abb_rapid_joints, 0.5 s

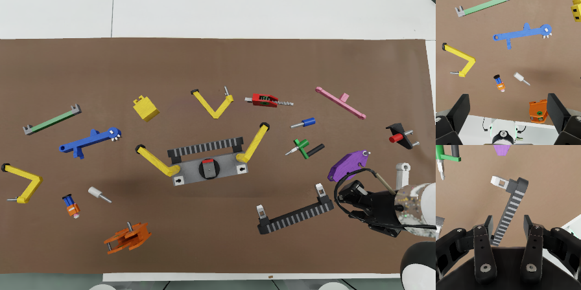R joints -3 -25 7 -143 14 111 48, 370 -326 174, -11 16 -98, -76 -65 -2, 48. L joints 1 -5 -1 -96 0 89 -5, 517 453 342, -8 0 -100, 15 -99 -1, 88. Camera 462 0 748, 11 0 -99, 0 -100 0
T_ROB_R: MoveAbsJ [-2.9,-25.5,7.4,-143.4,14.2,111.4,48.4], vmax, fine, tool0;
T_ROB_R: g_MoveTo 48.1;
T_ROB_L: MoveAbsJ [1.2,-4.6,-1.3,-96.1,-0.1,88.6,-4.6], vmax, fine, tool0;
T_ROB_L: g_MoveTo 87.6;

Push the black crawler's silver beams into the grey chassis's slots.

T_ROB_R: MoveAbsJ [-1.9,-30.9,11.6,-157.2,24.3,121.6,62.5], vmax, fine, tool0;
T_ROB_R: g_MoveTo 47.6;
